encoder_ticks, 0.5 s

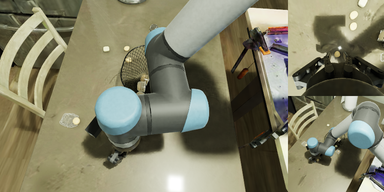R joints -169 -46 105 -149 -90 38, 561 245 26, 0 0 -100, -46 -89 0, 47. Camera 509 361 591, 3 -46 -89, -100 -9 1
125,1525,3244,350,1022,2482,47

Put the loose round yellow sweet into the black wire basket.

124,1527,3246,345,1023,2481,0
